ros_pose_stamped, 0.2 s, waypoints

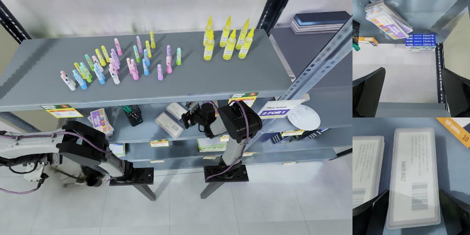R 327 -49 35, 65 66 -37, 71 -70 0, 77. L 102 515 228, 46 1 -89, -2 100 0, 87. Camera -199 15 880, 52 -1 -85, -3 -100 -1
right_pose: {position: {x: 0.3275, y: -0.0491, z: 0.0349}, orientation: {x: -0.762, y: -0.321, z: -0.519, w: 0.217}}
right_gripper: {position: 0.0768}
left_pose: {position: {x: 0.1023, y: 0.5145, z: 0.2275}, orientation: {x: -0.009, y: 0.971, z: 0.002, w: 0.237}}
left_gripper: {position: 0.0870}

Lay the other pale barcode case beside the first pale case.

right_pose: {position: {x: 0.3214, y: -0.0541, z: 0.0262}, orientation: {x: -0.771, y: -0.319, z: -0.508, w: 0.215}}
right_gripper: {position: 0.0624}
left_pose: {position: {x: 0.1024, y: 0.5145, z: 0.2276}, orientation: {x: -0.009, y: 0.971, z: 0.002, w: 0.237}}
